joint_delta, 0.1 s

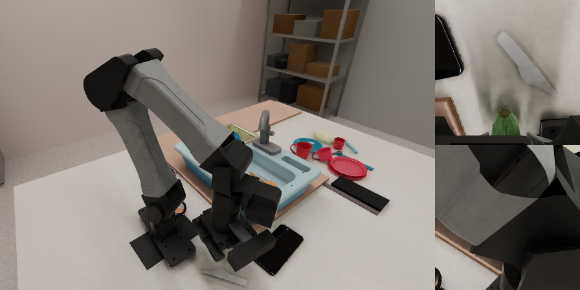R joints -62 73 35 -56 -2 32, 82 -91 35, 0 8 -100, -100 6 1, 51. Camera -133 -405 508, 51 69 -51, 80 -59 0

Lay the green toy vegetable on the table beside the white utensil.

R499488520454502500499
